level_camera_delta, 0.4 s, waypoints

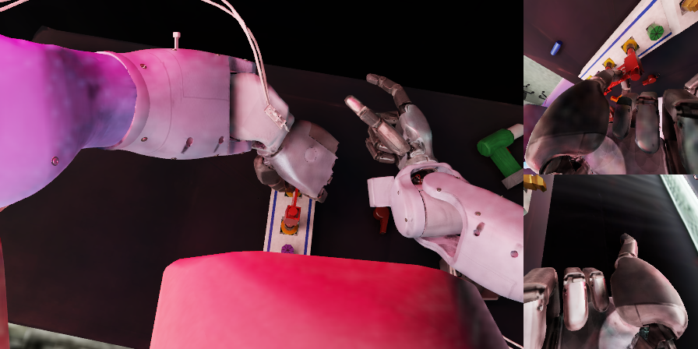R 158 632 361, -83 -1 56, -45 -58 -68, 94, tips -65 -36 198, -66 -149 200, -28 -75 101, -8 -76 93, 11 -84 84. L 56 662 210, 0 100 5, 99 1 -10, 2, tips -41 90 189, -41 99 188, -28 79 96, -7 80 91, 13 87 82. Camera 790, 0 94 34, 100 0 0

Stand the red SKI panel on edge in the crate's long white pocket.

L500426501500500500498
